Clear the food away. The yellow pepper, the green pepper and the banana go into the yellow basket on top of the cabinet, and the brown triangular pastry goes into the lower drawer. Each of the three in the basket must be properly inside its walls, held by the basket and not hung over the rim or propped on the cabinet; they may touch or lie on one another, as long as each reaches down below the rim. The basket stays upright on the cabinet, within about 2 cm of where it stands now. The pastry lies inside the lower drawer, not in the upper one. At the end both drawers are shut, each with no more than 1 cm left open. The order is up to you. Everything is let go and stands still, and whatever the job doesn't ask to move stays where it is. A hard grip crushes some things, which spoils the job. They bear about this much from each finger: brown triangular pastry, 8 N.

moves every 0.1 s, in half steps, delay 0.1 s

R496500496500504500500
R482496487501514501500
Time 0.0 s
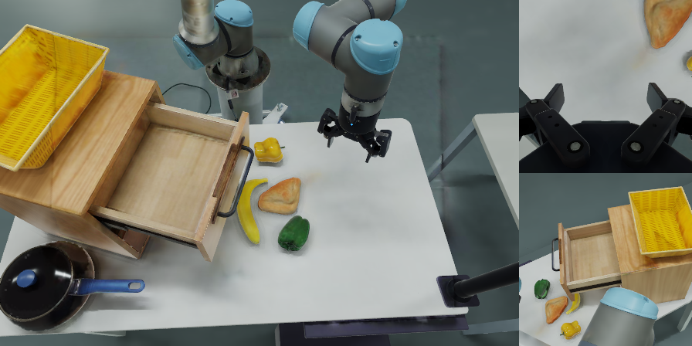C562 R549665354508600496586491449088

R462492471501530501500
R442488457504546501500
R423488448504560501500
R409484440506570503500
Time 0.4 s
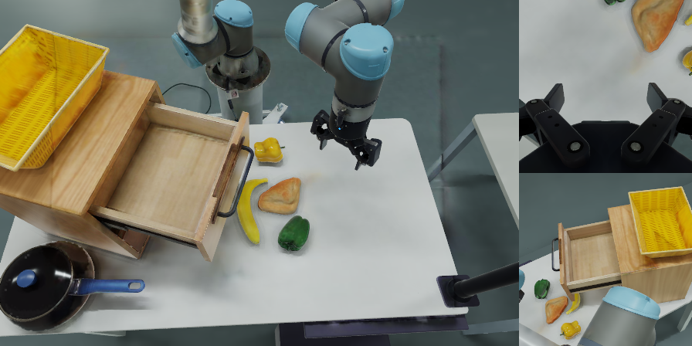C562 R540663347506600497570493429088

R394482438506578503500
R387480437506582503500
R382482443506584503500
R382484449504580504500
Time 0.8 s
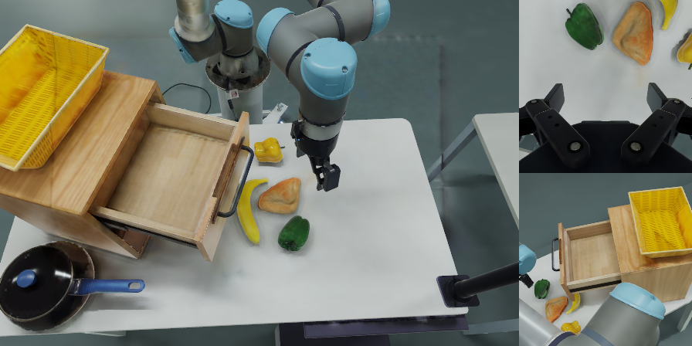C562 R523660338503600498534497406088

R387484455504576504500
R396486463503568503500
R411486471503558503500
R431490481501544501500
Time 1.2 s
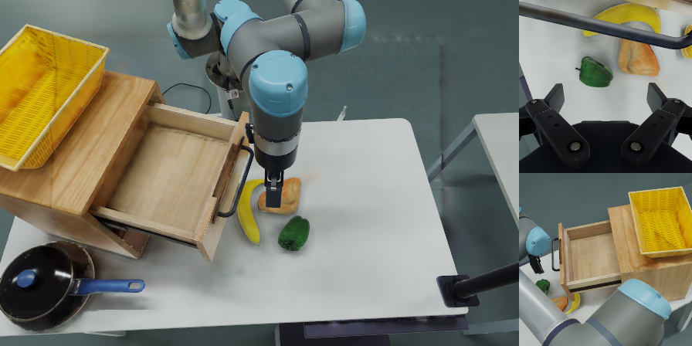C562 R503658330501600499488500401088

R458494487501528501500
R481498494500512500500
R496500496
hold
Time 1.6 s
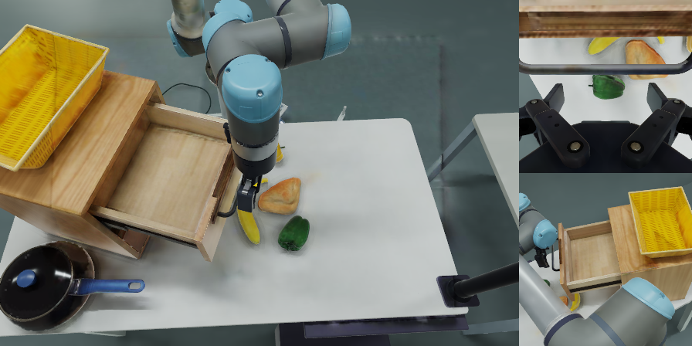C562 R496657328500600500472500404088

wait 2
R489500503
R478500507
R468500509
R468496509
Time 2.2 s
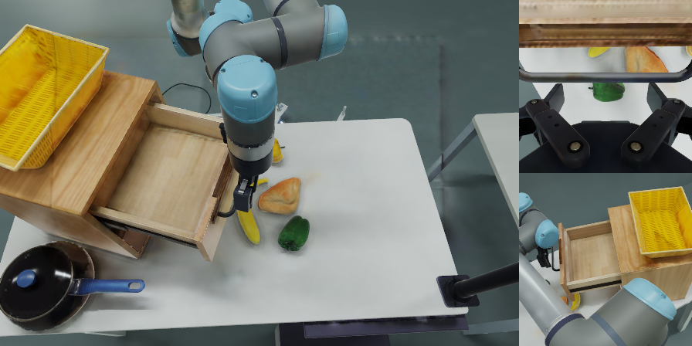C562 R493657329500600500472500404088

R468496509
R469496510
R468496509
R468498509
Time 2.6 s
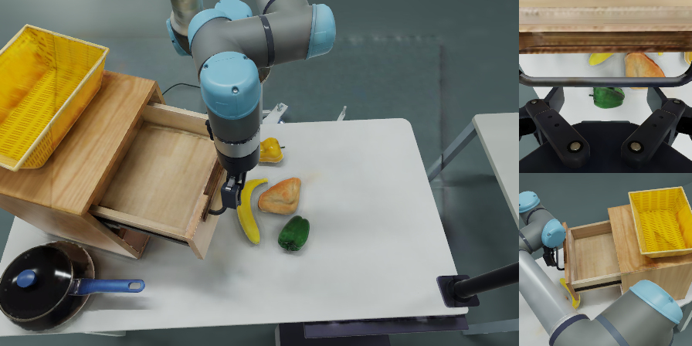C562 R488657330500600500472500404088

R467498510
R469498510
R468496512
R469496510
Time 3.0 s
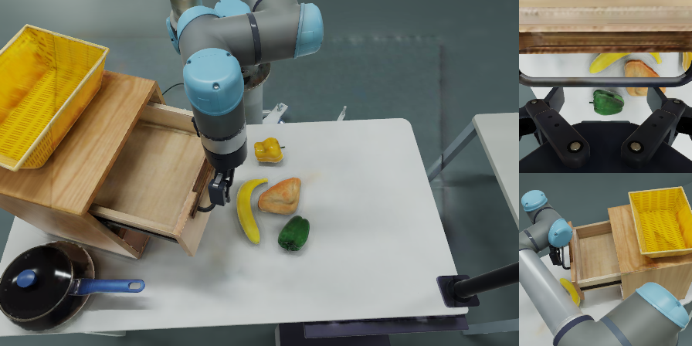C562 R482657332500600500472500404088

R467496510
R468498509
R468498509
R469498510
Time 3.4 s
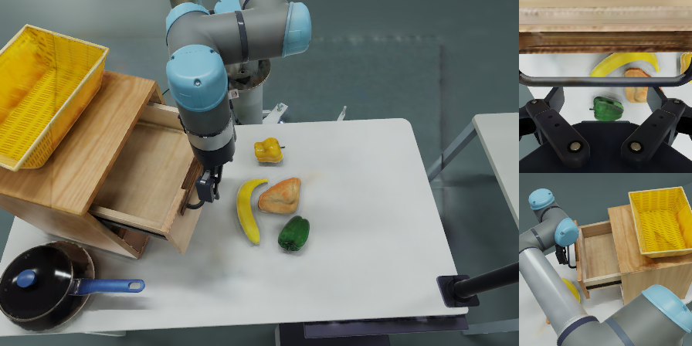C562 R477657333500600500472500404088

R469498510
R468498509
R468496509
R468496509
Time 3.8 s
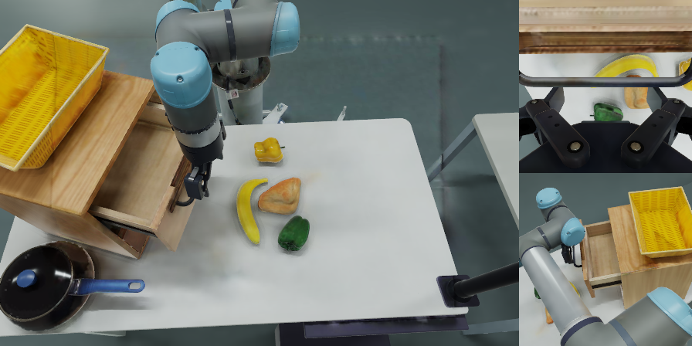C562 R472657335500600500472500404088

R468496512
R467498510
R467498510
R468498509
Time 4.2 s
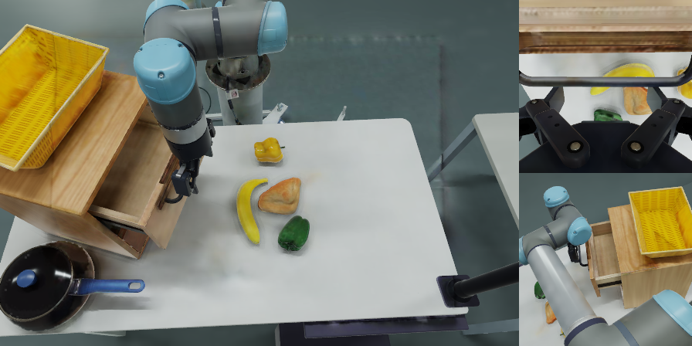C562 R466657337500600500472500404088

R469498510
R469498510
R469498510
R468496509
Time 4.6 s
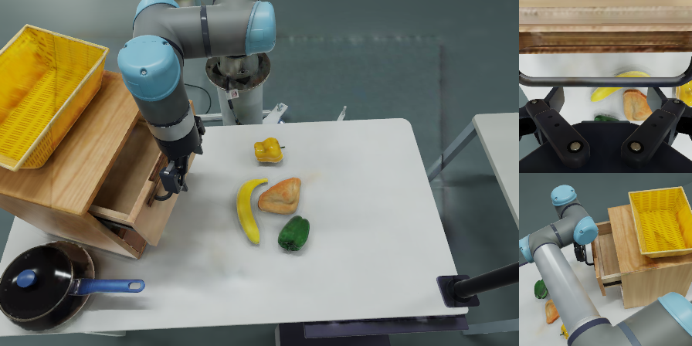C562 R460657338500600500472500404088

R468496509
R468498512
R468498512
R469498510
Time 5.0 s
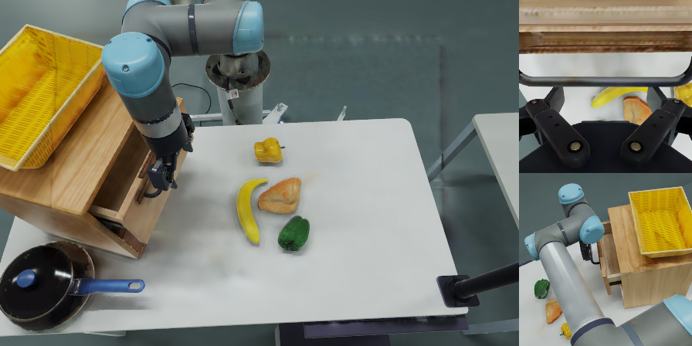C562 R455657340500600500472500404088

R468496509
R469498510
R468498512
R469498510
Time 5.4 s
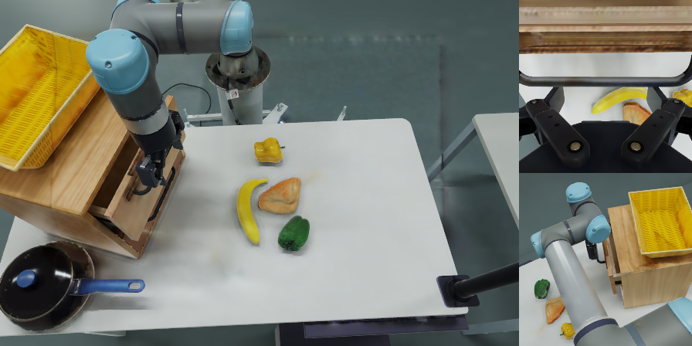C562 R450657341500600500472500404088

R478496507
R481496507
R481498507
R482498505
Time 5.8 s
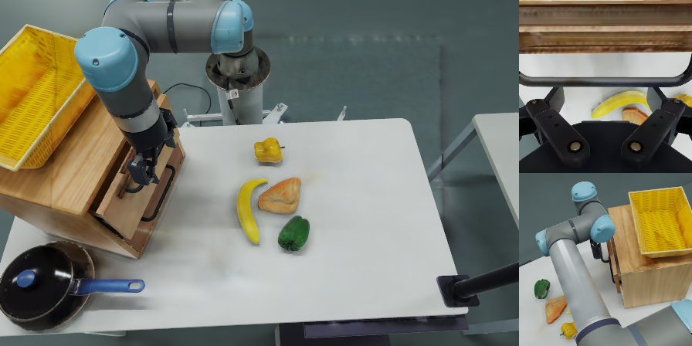C562 R446657342500600500472500404088

R482498505
R485498505
R486498504
R490498505
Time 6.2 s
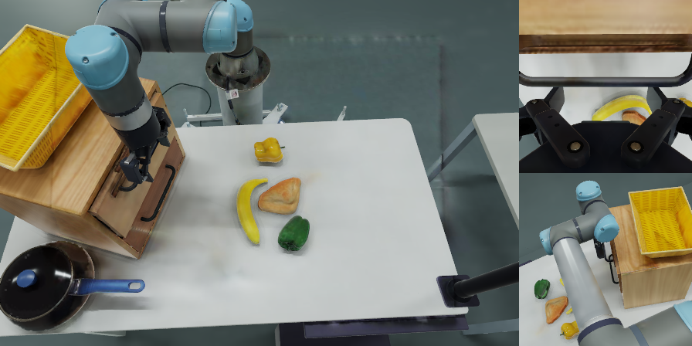C562 R442657343500600500472500404088

R489496503
R488496505
R486496504
R492498503
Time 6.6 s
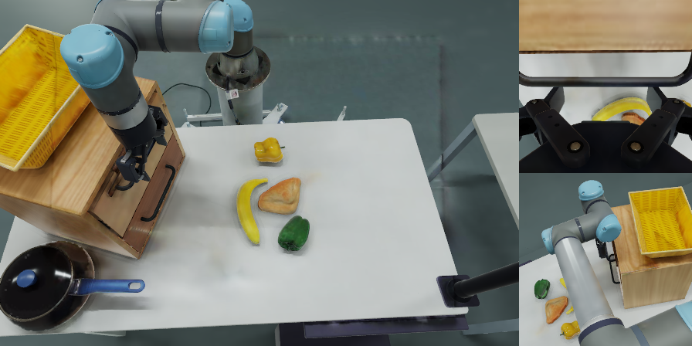C562 R441657344500600500472500404088

R495498503
R496498502
R499496501
R500494500
R504492498
R505492497
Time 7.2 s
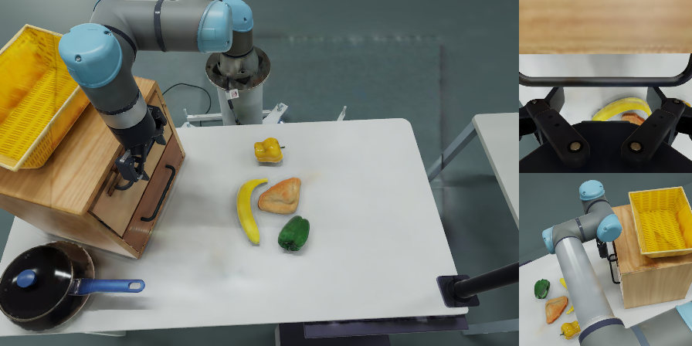C562 R440657344500600500472500404088

R508492497
R507494498
R507494498
R511488497500500500495
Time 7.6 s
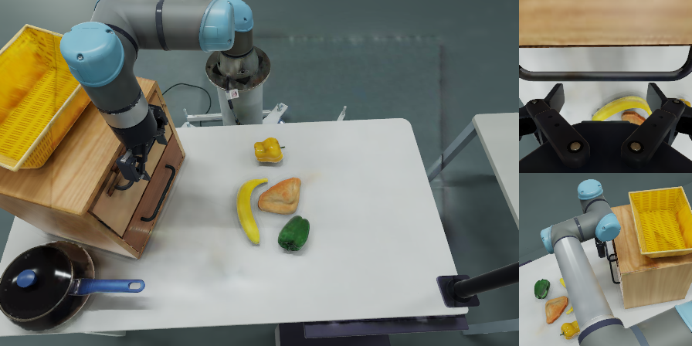C562 R441656344500600500472500404088

R515480495500500500495
R512482495500500500495
R507492498
hold
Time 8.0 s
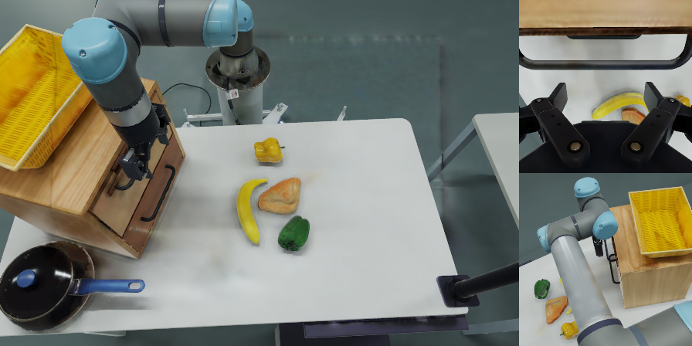C562 R443654343500600501472501404083

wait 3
R504502498500502500500
R512514492500508500500
R525532484500514500500
R540554476500522500500
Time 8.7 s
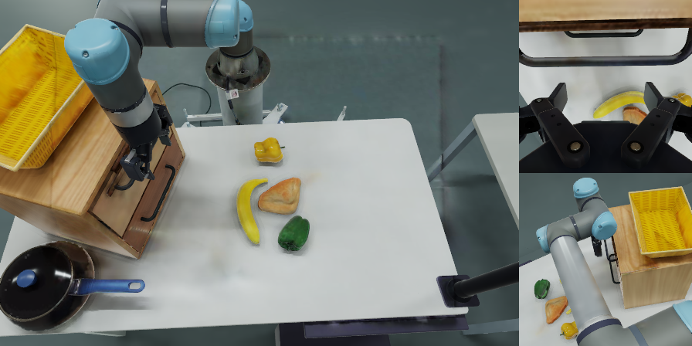C562 R445655342500600500469500405083

R552570472500528500500
R562582470500536500500
R572592470501540501500
R578600473501542501500
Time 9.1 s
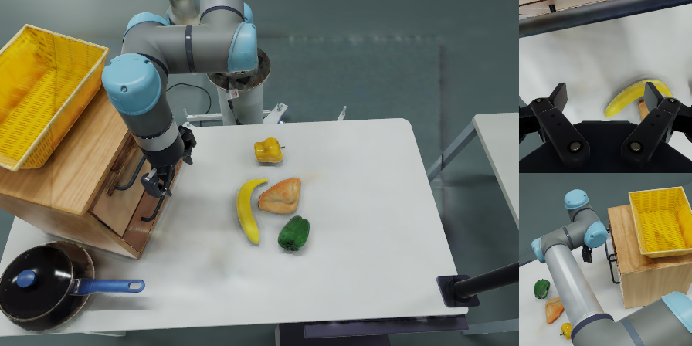C562 R454667337500600500452500412083

R584604478500544500500
R584606484500546500500
R586604491500546500500
R582600495503544500500
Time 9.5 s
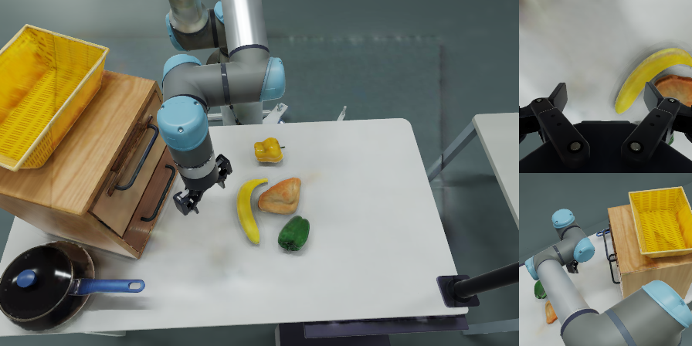C562 R469685333500600500430500429083

R577594501500542500500
R570586506500538500500
R561576509500534500500
R547562510500528500500
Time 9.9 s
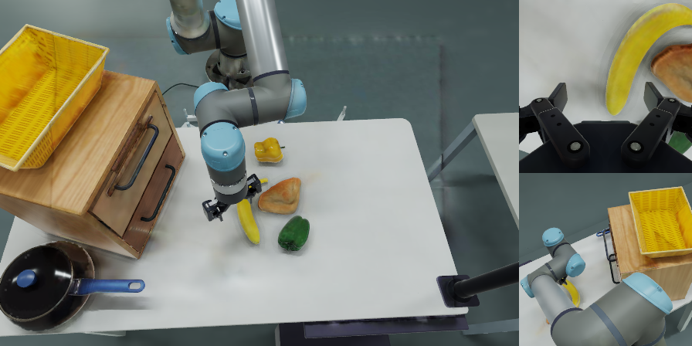C562 R483701333500600500414500449083

R536548508500522500500
R523530507500512500500
R510516504
R503506503
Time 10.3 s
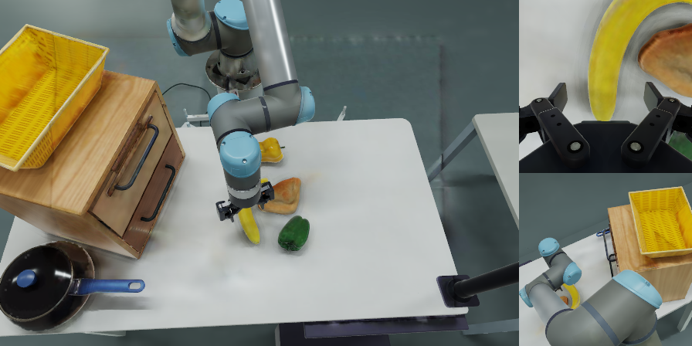C562 R489709335500600500408500460083

R500504503
R500502500
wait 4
R500512500500500500483
R500524500500500500483
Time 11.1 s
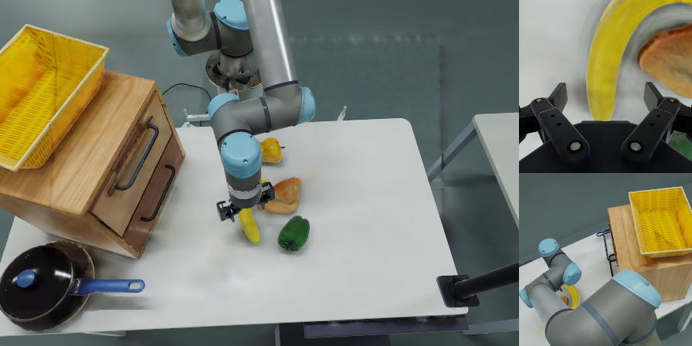C562 R489709335500600500408500460083

R500534500500500500483
R499534501
R499522501
R499520501
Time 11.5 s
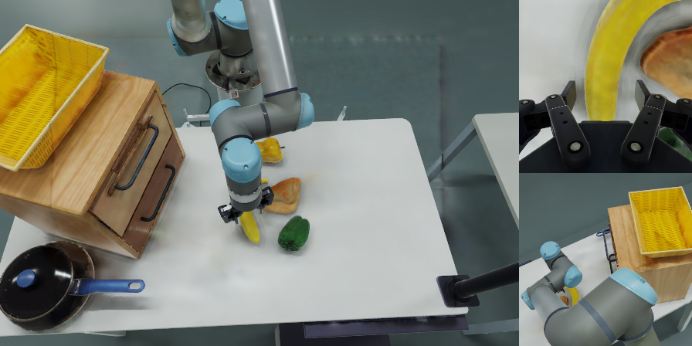C562 R489714335500600500408500460066

R500518500
R500522500
R500520500
R499520501
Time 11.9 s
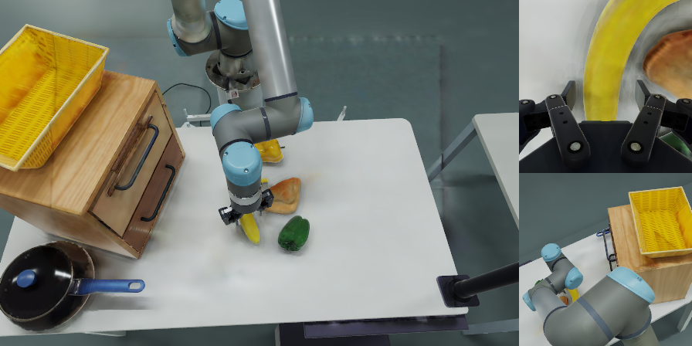C562 R489718335500600500408500460066

R499514501
R499506501500500500460
R500502500500500500460
R500502500500500500460
